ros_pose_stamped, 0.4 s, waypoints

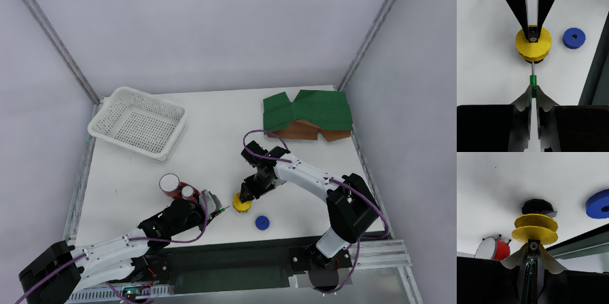R 206 -66 72, -10 21 -97, -89 -45 -1, 17. L 161 31 88, 39 -83 -40, -91 -42 0, 9. Camera -85 13 959, 48 -3 -88, -6 -100 0
right_pose: {position: {x: 0.2062, y: -0.0655, z: 0.0722}, orientation: {x: -0.846, y: 0.521, z: 0.097, w: 0.066}}
right_gripper: {position: 0.0170}
left_pose: {position: {x: 0.1611, y: 0.0311, z: 0.0880}, orientation: {x: 0.705, y: -0.450, z: 0.464, w: 0.293}}
left_gripper: {position: 0.0089}

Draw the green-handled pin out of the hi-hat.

right_pose: {position: {x: 0.2054, y: -0.0671, z: 0.0702}, orientation: {x: -0.845, y: 0.523, z: 0.094, w: 0.058}}
right_gripper: {position: 0.0003}
left_pose: {position: {x: 0.1566, y: 0.0372, z: 0.0786}, orientation: {x: 0.711, y: -0.451, z: 0.454, w: 0.290}}
left_gripper: {position: 0.0000}
